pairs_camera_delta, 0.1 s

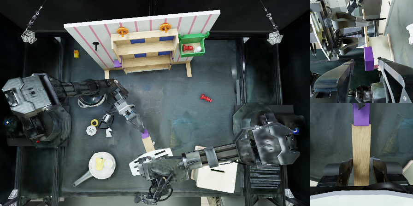R -11 204 708, 3 12 99, 94 -34 2, 34. L -49 110 724, 53 85 -8, 2 9 100, 36. Camera 855, 1 -11 -99

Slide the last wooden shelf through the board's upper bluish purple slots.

R: position x=-1 y=-3 z=-10 rotation rx=-0.5 ry=-1.0 rz=+0.1 grip=-34 | L: position x=+4 y=+6 z=+3 rotation rx=+0.1 ry=+0.0 rz=-0.1 grip=-1
